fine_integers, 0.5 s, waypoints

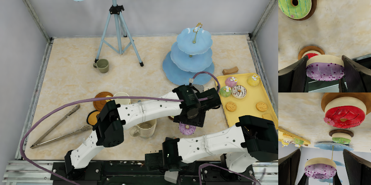R 101 -130 93, 41 -23 -88, 30 95 -11, 75. L 174 -152 123, 30 -18 -94, -26 -96 10, 59. Camera -172 9 979, 49 4 -87, 1 -100 -4
10050,-13010,9316,3734,26457,-2453,7479,17397,-15156,12289,29370,-3696,4956,5928

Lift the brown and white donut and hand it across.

17867,-24878,9253,12477,26315,-347,7606,28474,-4390,15490,29885,-6,2751,5704
